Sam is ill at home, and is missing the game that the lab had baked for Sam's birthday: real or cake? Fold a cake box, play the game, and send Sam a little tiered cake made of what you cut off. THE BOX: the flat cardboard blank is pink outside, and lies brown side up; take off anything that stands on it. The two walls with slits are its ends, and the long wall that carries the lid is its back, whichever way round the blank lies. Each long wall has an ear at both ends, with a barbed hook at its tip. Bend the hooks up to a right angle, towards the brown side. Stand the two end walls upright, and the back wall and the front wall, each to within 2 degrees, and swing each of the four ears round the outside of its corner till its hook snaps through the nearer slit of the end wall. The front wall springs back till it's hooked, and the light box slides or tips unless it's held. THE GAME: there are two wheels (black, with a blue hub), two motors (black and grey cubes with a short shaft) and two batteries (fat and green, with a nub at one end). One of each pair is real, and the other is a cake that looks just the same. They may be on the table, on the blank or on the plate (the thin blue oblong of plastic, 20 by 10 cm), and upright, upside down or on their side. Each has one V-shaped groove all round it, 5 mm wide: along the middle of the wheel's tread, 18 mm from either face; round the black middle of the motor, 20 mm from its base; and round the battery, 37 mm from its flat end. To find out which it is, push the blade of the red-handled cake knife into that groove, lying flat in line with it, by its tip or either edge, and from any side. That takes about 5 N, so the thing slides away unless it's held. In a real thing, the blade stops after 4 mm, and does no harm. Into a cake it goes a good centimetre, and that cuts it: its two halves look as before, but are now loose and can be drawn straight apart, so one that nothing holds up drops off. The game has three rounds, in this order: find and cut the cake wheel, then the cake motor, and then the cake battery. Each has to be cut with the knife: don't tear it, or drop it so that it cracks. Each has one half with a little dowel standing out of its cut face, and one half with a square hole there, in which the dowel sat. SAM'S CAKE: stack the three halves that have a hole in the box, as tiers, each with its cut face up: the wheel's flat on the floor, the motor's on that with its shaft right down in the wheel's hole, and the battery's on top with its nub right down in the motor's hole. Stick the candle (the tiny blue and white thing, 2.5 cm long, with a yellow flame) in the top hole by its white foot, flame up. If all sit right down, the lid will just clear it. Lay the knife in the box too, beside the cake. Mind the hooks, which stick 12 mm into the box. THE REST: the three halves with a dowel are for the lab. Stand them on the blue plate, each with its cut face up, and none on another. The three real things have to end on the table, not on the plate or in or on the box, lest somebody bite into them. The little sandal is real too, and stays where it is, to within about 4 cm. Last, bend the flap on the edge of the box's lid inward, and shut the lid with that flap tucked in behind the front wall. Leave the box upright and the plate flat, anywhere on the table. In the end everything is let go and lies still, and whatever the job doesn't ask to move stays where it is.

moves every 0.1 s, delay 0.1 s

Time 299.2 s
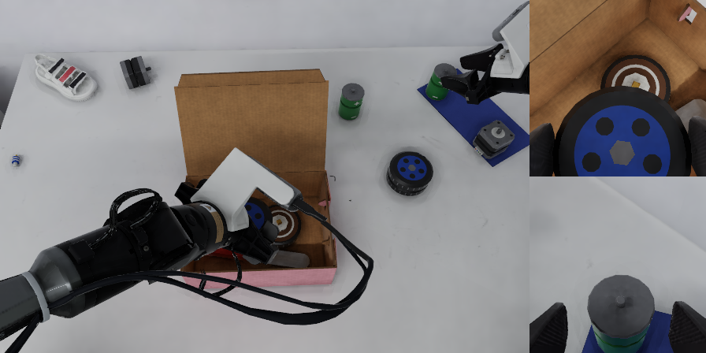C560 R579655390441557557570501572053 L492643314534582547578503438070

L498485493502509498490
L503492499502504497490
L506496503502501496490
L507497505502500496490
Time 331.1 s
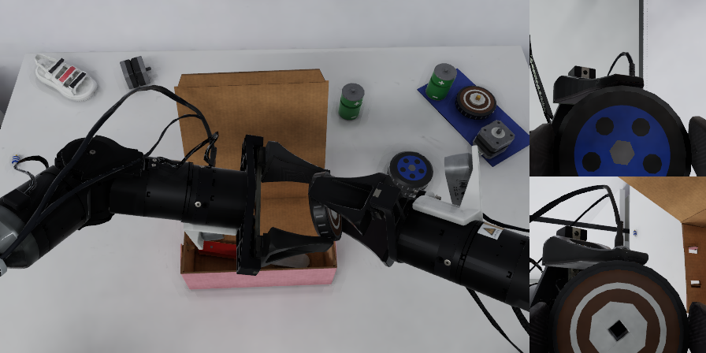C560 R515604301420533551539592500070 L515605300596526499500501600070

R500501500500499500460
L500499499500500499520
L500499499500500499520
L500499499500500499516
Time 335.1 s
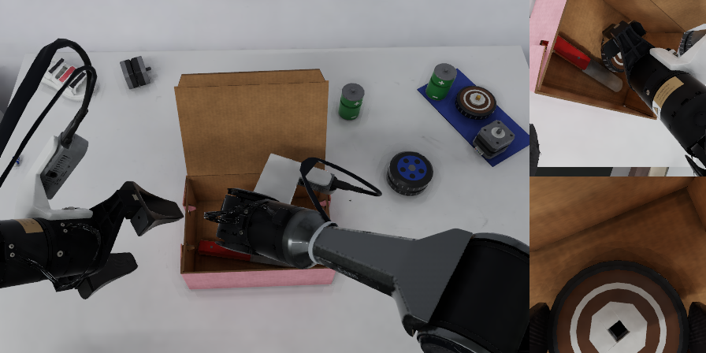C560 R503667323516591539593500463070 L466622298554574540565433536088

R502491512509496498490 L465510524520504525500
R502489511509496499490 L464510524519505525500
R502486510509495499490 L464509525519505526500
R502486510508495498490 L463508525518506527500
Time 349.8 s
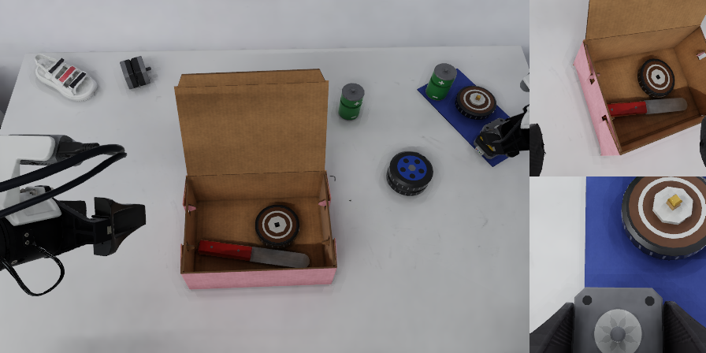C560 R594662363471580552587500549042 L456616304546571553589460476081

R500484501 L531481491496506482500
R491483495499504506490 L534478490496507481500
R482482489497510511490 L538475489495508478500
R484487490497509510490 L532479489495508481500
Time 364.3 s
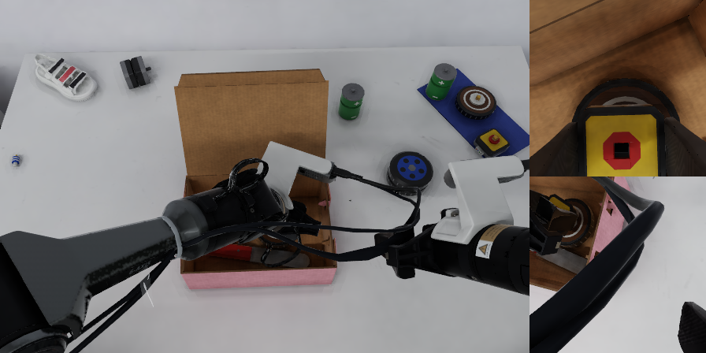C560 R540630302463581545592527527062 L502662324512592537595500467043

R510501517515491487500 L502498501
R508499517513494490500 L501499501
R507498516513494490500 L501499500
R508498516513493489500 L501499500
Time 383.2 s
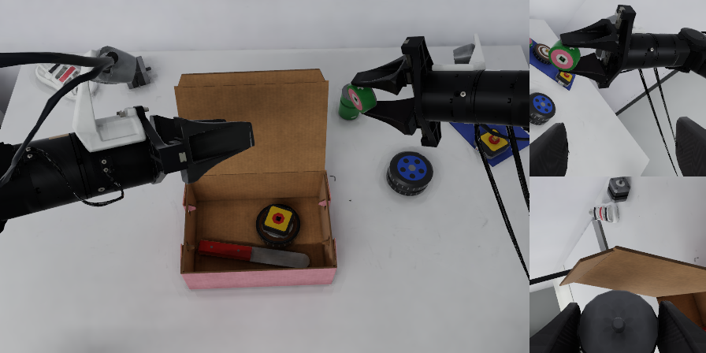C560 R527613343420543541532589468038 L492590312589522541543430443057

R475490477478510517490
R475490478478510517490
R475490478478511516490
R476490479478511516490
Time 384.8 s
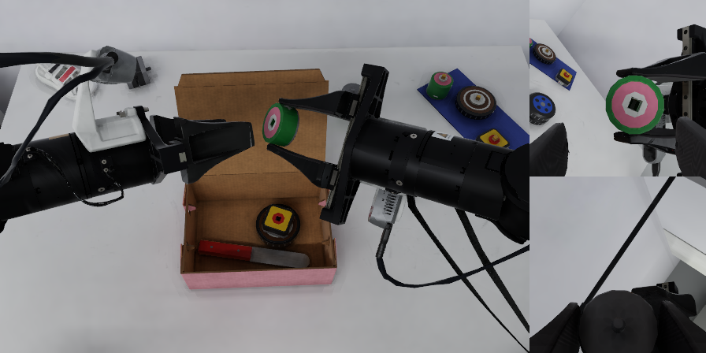C560 R502591316414524546473555421038 L492590312589522541543430443057

R495511504493504500490
R494511504493504500490
R496513506495504499490
R498514508496503497490
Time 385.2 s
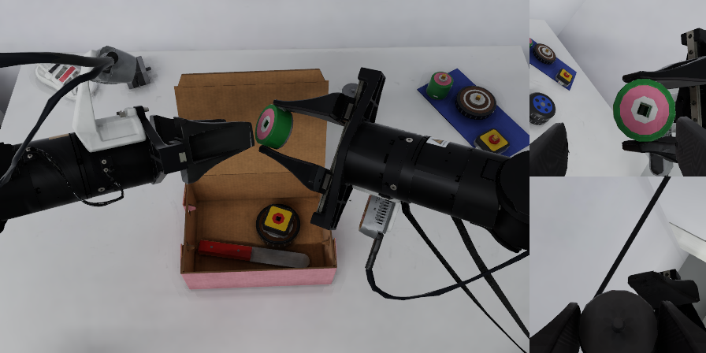C560 R500590314415522547468549419038 L492590312589522541543430443057

R499515509497502496490
R499515509498502496490
R499515509499502496490
R499514509499502496490
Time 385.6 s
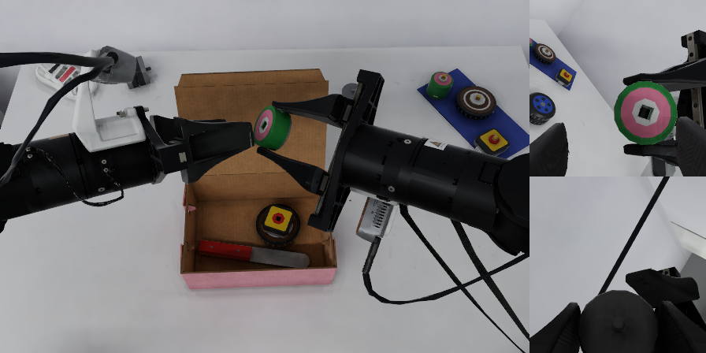C560 R500590314415523547467548418038 L492590312589522541543430443057

R499514508499501496490
R499512506499501497490
R499509504
R500505502
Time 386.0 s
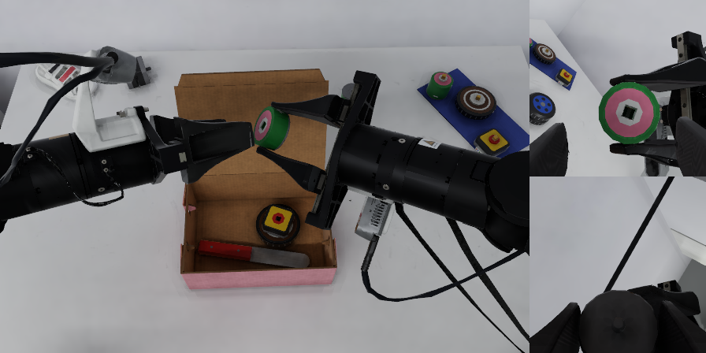C560 R500592315416525548467548419038 L492590312589522541543430443057

hold
hold
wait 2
L507501503
L513503505500501500500
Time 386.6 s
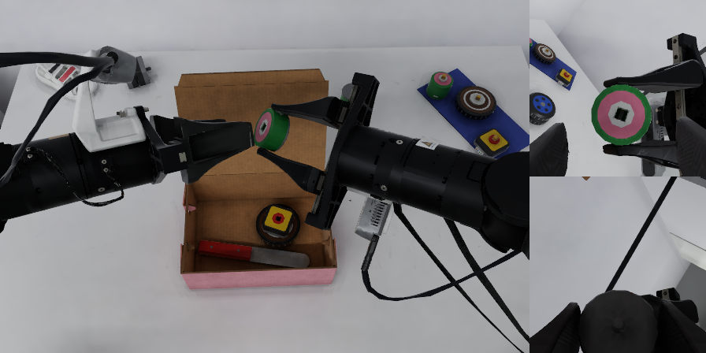C560 R500593316416526549468549419038 L493590312589522541543430444057

L515503507
L510499506
L509496506503500500500
L509494505504500500500
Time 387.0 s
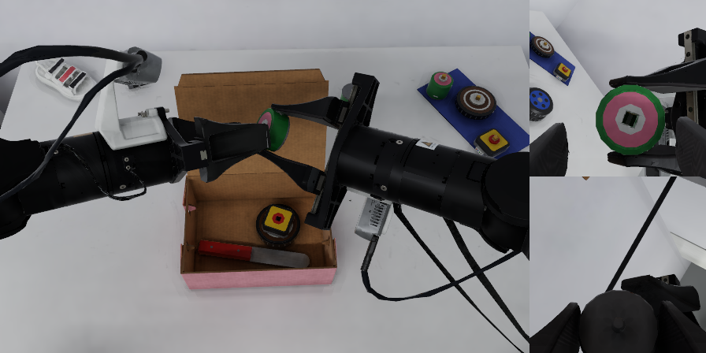C560 R500593316416526549468548419038 L496593314589523539543428445057

L509495504504500500500
L509495504504500499500
L509495504503500499500
L509494504503500500500
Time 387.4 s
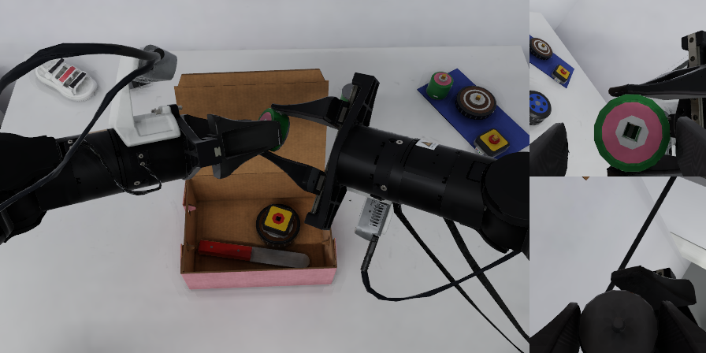C560 R500593316416526549468548419038 L499593315589523539542428445057

L506494503503500500500
L503493501504500500500
L502493500504500500500
L501493499504501500500
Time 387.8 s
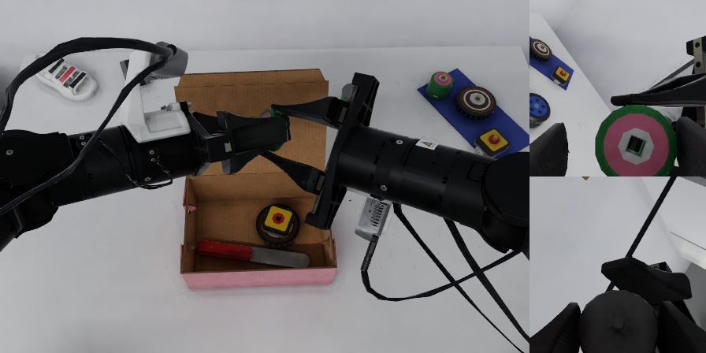C560 R500593316416526549468548419038 L501594316589523539543428445057

L501493499503501500500
L501493498503501500500
L501494498
L501496498
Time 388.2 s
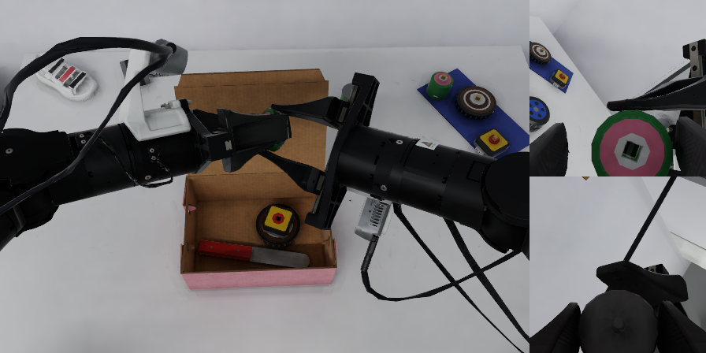C560 R500593316416526549468548419038 L501593316589522540542429444057

L500497498
L500498498
L500498498
hold
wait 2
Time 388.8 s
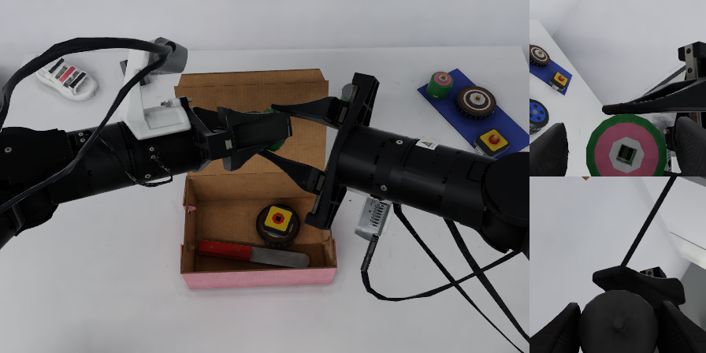C560 R500593316416526549468548419038 L501592316589521540542429443057

hold
hold
hold
L500500500500500500460
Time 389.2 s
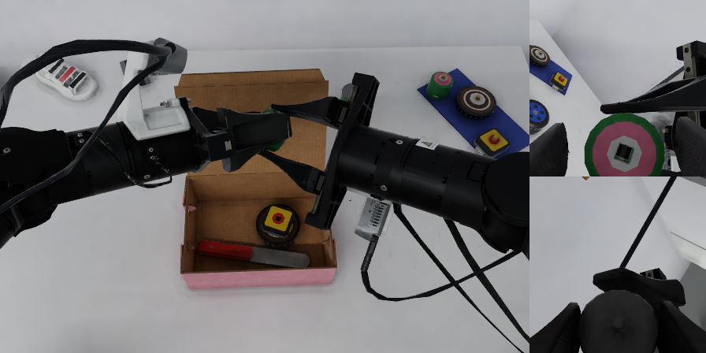C560 R500593316416526549468548419038 L501592316589522540542430443057

L500500500500500500460
L500500500500500500460
L500501500500500500463
L500501500500500500463
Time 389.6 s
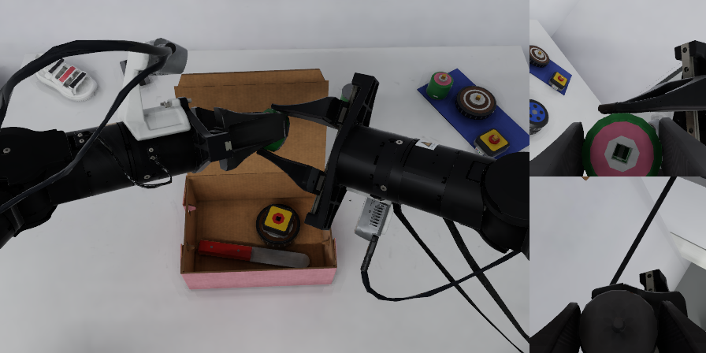C560 R500593316416526548468548419038 L501592316589521539542430443039

L500501500500500500463
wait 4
R500499500500500500522
R500499500500500500522
R500499500500500500518
hold
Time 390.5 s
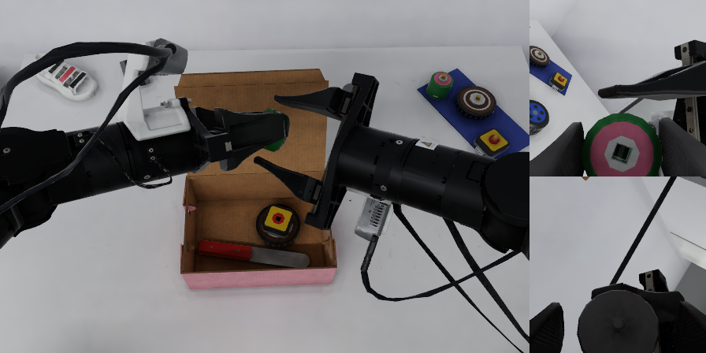C560 R500593316416526548468548419057 L501592316589521539542430442039

hold
hold
hold
hold
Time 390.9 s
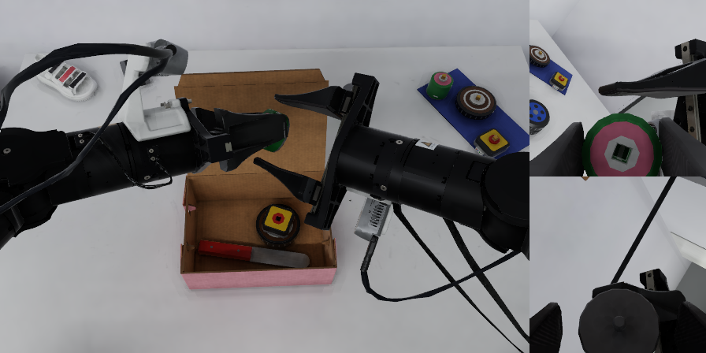C560 R500593316416526549467548418058 L501592316589522539542430442039

hold
R511496494 L488497495
R522493488 L477495491
R525500489504496493500 L474485493503497501490
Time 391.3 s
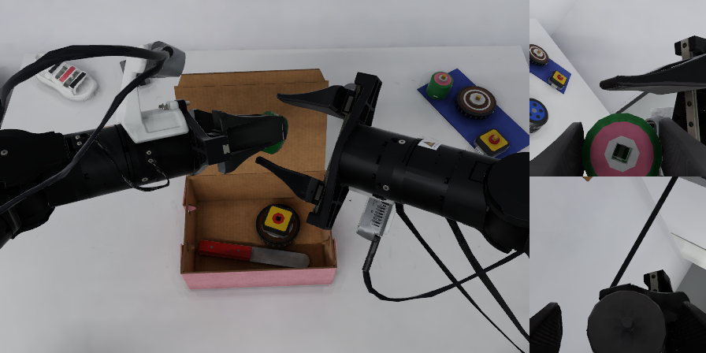C560 R502592315417525549467548419058 L500591315590521539542430442039

R523510491507492487500 L477479497507495504490
R518517494509491484500 L478472502510492505490
R515517495510491484500 L478465505513491505490
R512513496509492487500 L478465507513490505490
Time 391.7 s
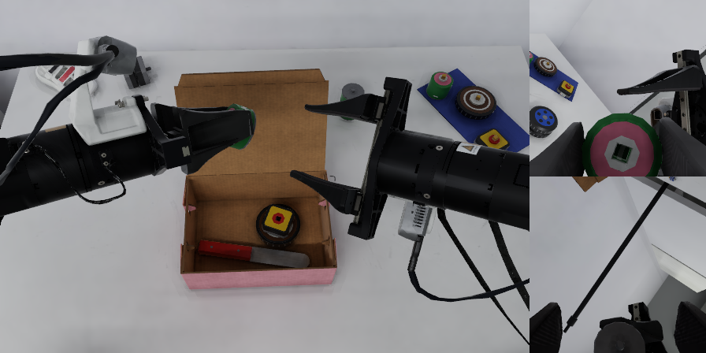C560 R509594313417533545480557421058 L492584313588520544546436439038

R513512498508492487500 L477464510513488505490
R513511498509492487500 L476463512513487505490
R512510499508493488500 L476465514512487504490
R514512499510492486500 L474468524511484506490
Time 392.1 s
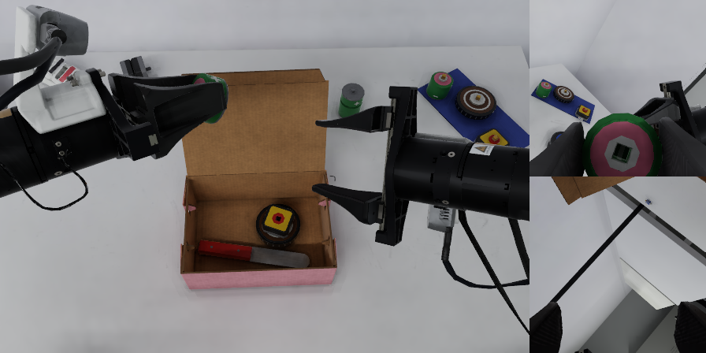C560 R513598311418541540497566425058 L487572312584518552553447433038

R516514499511491485500 L472471532510481508490
R516514500511490485500 L482494532504484509490
R514512500510491486500 L492517531498488509490
R513511500509492487500 L500534530493491508490
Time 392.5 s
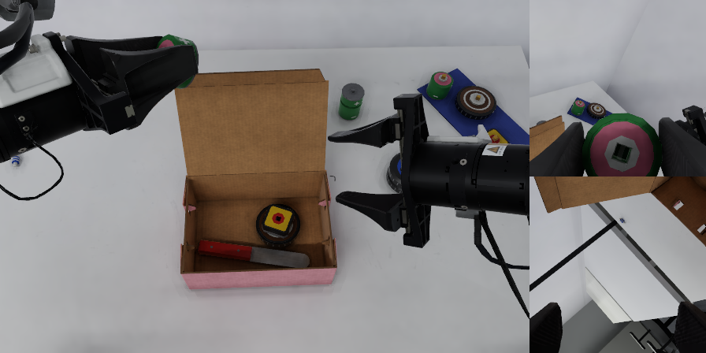C560 R518602310422550537516573434058 L482567315576522561563458435038

R512512501508493488500 L503539528493493509490
R512512501508493488500 L504541526494493509490
R513512502508493488500 L505540525495493510490
R513512502508493488500 L505539524496493510490
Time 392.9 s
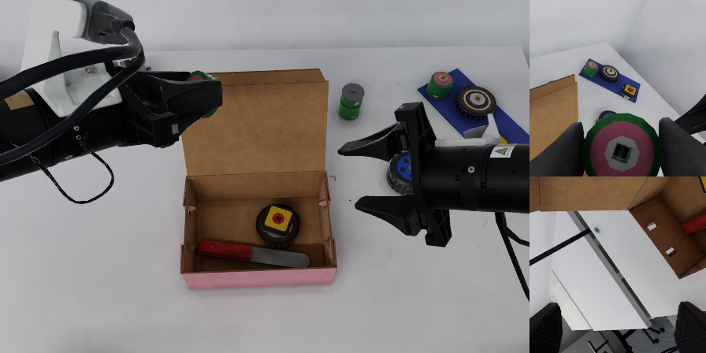C560 R522606309426558535533576443058 L486581317574538556568458440038

R513512502508493488500 L505539524497493511490
R513512502508494488500 L505538523498494511490
R513512502509494488500 L505538523499495511490
R513512502509493488500 L506537523501495511490
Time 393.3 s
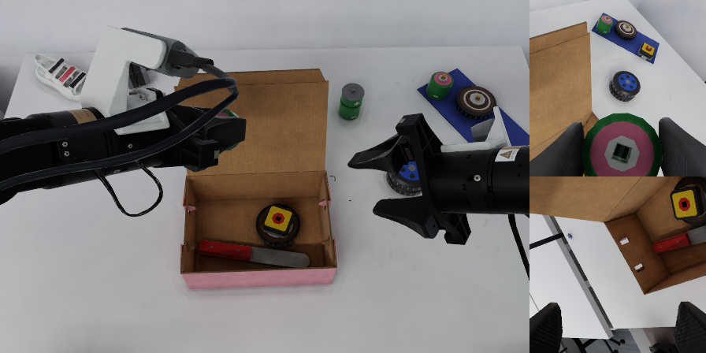C560 R526609309432565534548574453058 L490596318568553551572461443038

R513512501509493488500 L506536522502496511490
R514513501508493488500 L507536522503496512490
R514514501508494488500 L507535522503497512490
R514515501508494488500 L508535521504497512490
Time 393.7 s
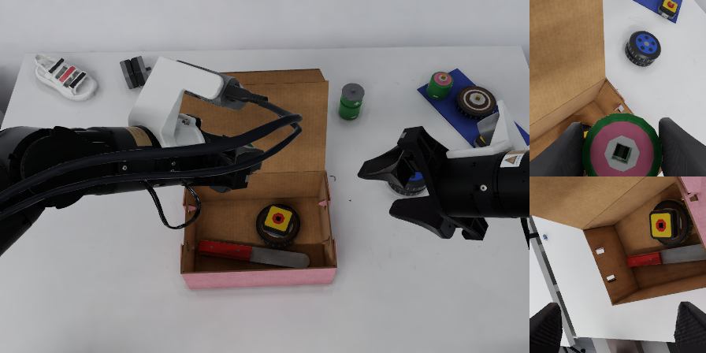C560 R530612309438570535561571466059 L493611319561566544576467445038

R514516501508494487500 L508535521505498512490
R515517502508493487500 L508534521506499512490
R514516502508493487500 L509533521507500512490
R514516502509493487500 L510533520508501512490
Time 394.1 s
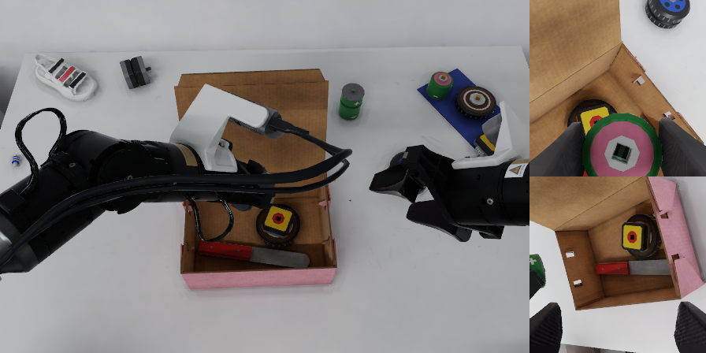C560 R535615308445575536573564477059 L496626319551577539580475445038

R514516503509494487500 L511533519509502511490
R514516504510494487500 L511533519509503511490
R516516505511493485500 L512532519510504511490
R517517505512492484500 L512531519510505510490
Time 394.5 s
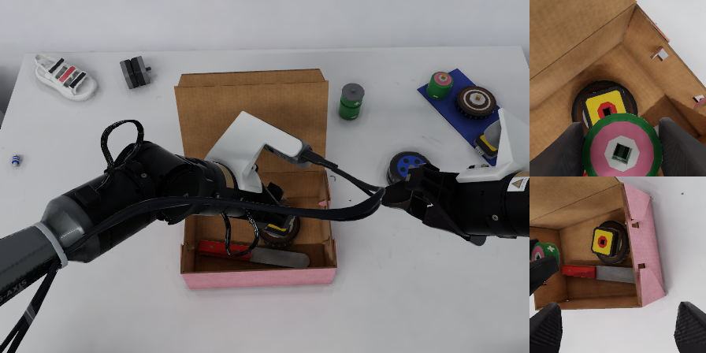C560 R539619307452579538583555489059 L499641320540585534581485443038

R514514505510494487500 L511518519511504507490
R515515505510493486500 L510512519511505505490
R517517505512492484500 L511509519511505503490
R520519505514490481500 L511506519511504501490
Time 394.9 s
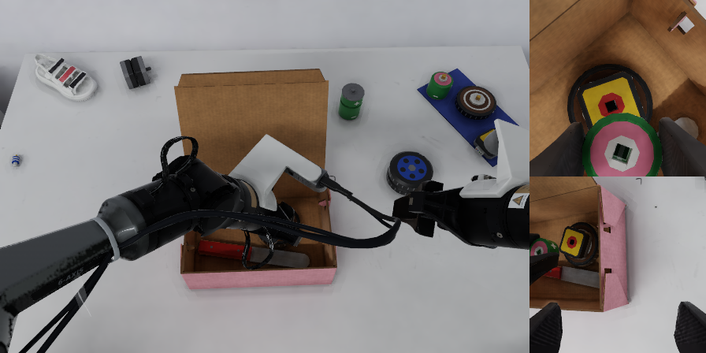C560 R544623306461582541590543502059 L501653320531590532580494440038

R521519506515489480500 L510503519512503499490
R515513507511493486500 L508495518512503497490
R514512508510493487500 L507495517511503497490
R514512508510494487500 L505497515510504498490
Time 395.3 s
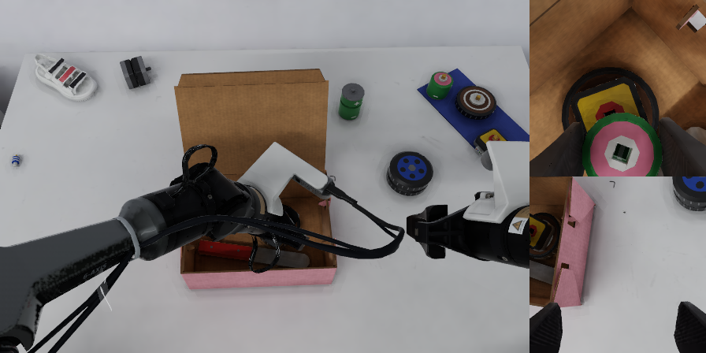C560 R549627305469583546595526516059 L502658321529590533580496440038

R514512507511493486500 L505499515510504498490
R511509508509495490500 L505496514510503498490
R509507508508496491500 L505492514510503497490
R508507508508496492500 L504491514510503498490
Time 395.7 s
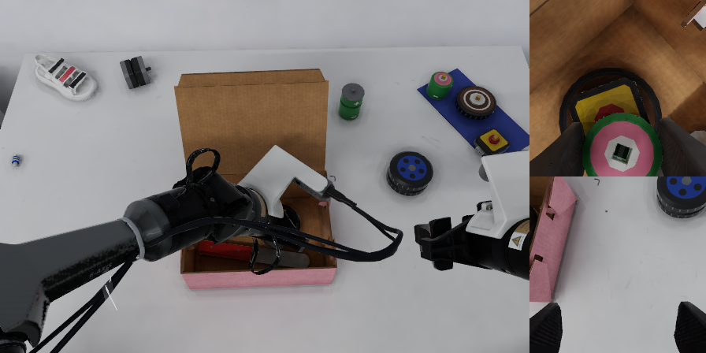C560 R552630305475583550596515523059 L502660321530590533580496440038

R509508508508495491500 L504491514510504498490
R510508508508495491500 L504491513510504498490
R510508508508495490500 L504491513510504498490
R508506508508496492500 L504492512508503498490
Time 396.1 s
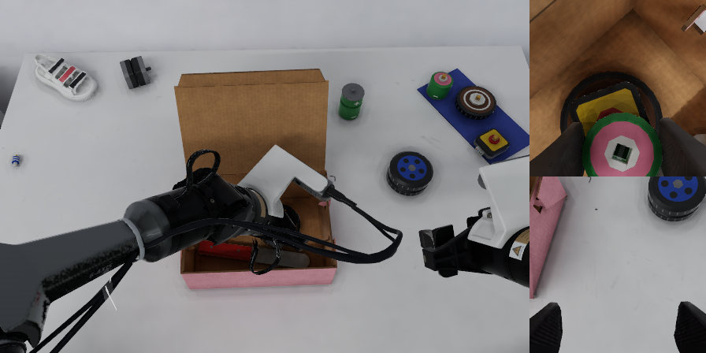C560 R554632304478582553596507528059 L502660322530589535579497439038

R505504508506497494500 L503492509506502499490
R503502508505498496500 L502493506504501499490
R502502508504498497500 L502495504
R502502509504499497500 L502496503
